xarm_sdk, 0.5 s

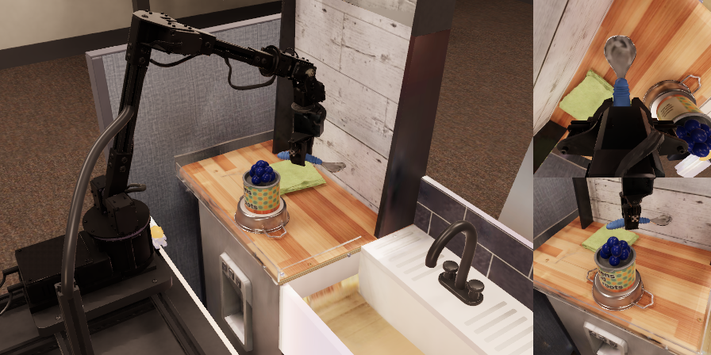R 352 36 93, 2 1 -100, -81 -59 -2, 22. Camera -156 -729 630, 42 73 -54, 87 -50 0
arm.set_servo_cartesian([351.7, 35.6, 92.6, -179.1, -0.2, -54.2])
arm.set_gripper_position(372)

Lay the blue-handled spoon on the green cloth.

arm.set_servo_cartesian([361.1, 105.7, 77.5, -180.8, 0.3, -60.2])
arm.set_gripper_position(0)
